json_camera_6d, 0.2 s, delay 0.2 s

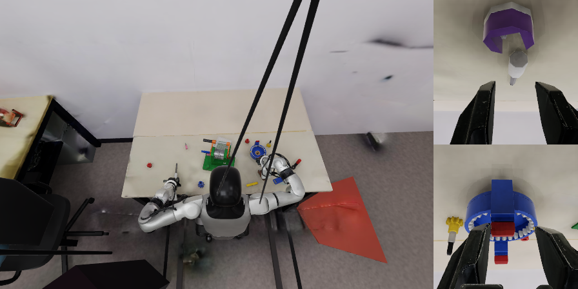R 256 88 1122, -3 -1 100, -100 8 -3, 36. L -245 199 1128, -2 -20 98, -100 4 -1, 31. Camera 1119, -1 -49 -87
{"right": {"position": [0.256, 0.088, 1.122], "rotation": [0.077, 0.997, 0.015, -0.997, 0.078, -0.026], "gripper": 0.036}, "left": {"position": [-0.245, 0.199, 1.128], "rotation": [0.042, 0.979, 0.199, -0.999, 0.045, -0.006], "gripper": 0.031}}

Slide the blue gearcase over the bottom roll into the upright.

{"right": {"position": [0.265, 0.088, 1.144], "rotation": [0.041, 0.999, 0.005, -0.999, 0.041, -0.006], "gripper": 0.036}, "left": {"position": [-0.245, 0.199, 1.128], "rotation": [0.044, 0.979, 0.199, -0.999, 0.046, -0.006], "gripper": 0.030}}
